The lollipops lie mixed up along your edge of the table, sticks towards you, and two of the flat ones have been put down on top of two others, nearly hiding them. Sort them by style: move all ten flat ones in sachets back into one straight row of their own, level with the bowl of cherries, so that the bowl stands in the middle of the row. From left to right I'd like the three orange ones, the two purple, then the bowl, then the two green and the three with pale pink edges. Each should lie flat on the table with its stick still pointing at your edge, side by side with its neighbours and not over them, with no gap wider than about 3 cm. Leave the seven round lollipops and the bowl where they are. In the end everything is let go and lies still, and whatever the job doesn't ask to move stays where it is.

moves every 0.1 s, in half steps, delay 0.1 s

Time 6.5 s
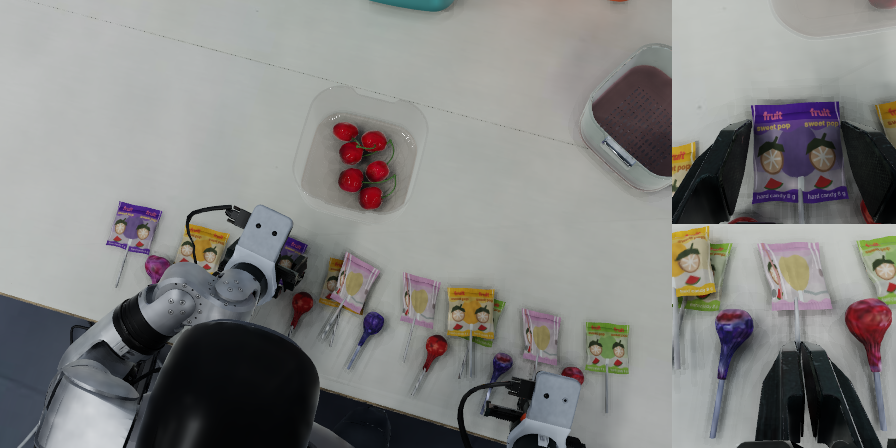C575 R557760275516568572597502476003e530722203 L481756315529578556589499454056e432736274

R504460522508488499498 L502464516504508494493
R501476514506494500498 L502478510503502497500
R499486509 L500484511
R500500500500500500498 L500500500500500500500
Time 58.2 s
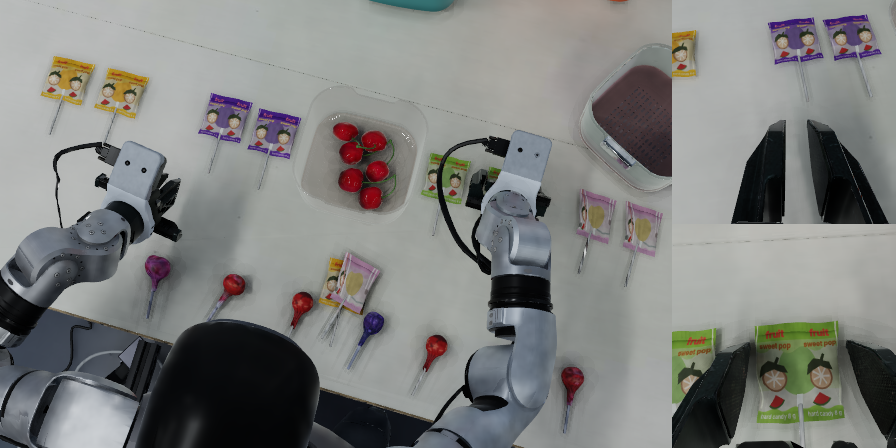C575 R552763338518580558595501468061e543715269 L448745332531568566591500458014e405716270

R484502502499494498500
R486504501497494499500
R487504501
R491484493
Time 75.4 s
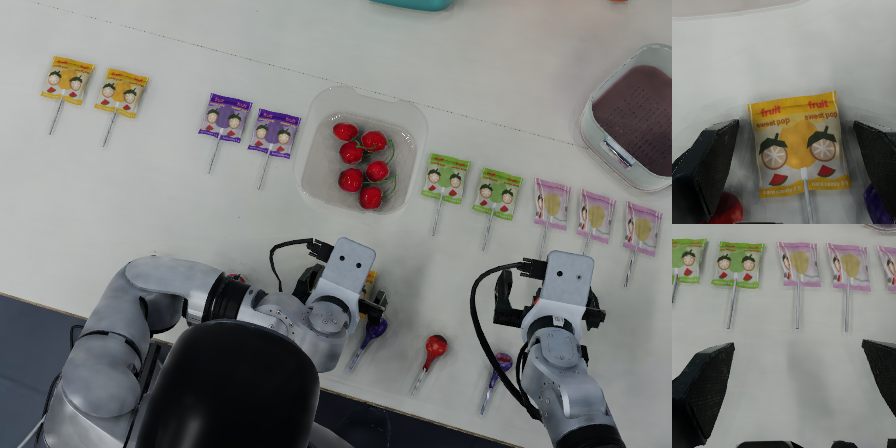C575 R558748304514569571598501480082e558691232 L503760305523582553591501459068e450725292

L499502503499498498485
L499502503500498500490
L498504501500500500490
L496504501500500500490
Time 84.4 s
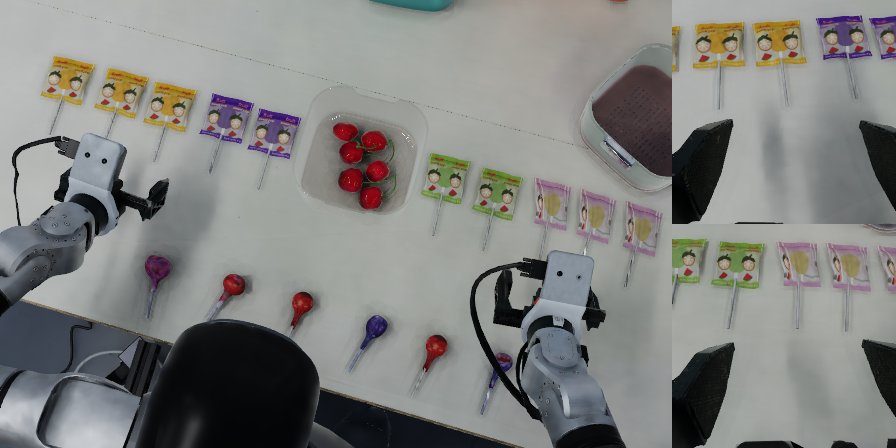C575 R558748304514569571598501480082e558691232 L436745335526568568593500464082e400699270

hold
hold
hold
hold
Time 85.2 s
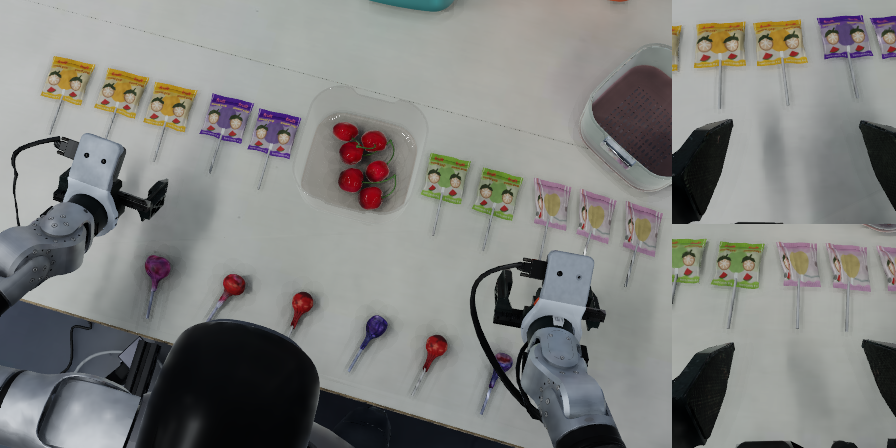C575 R558748304514569571598501480082e558691232 L436745335526568568593500464082e400699269

hold
hold
hold
hold
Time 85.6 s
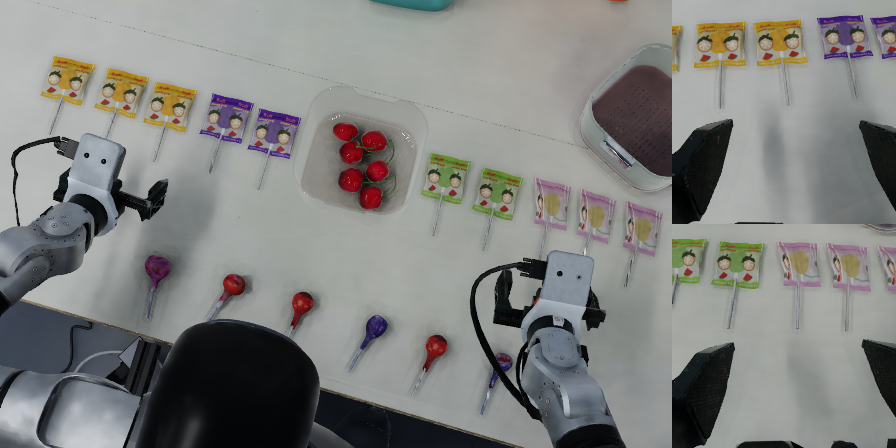C575 R558748304514569571598501480082e558691232 L436745335526568568593500464082e400699269

done
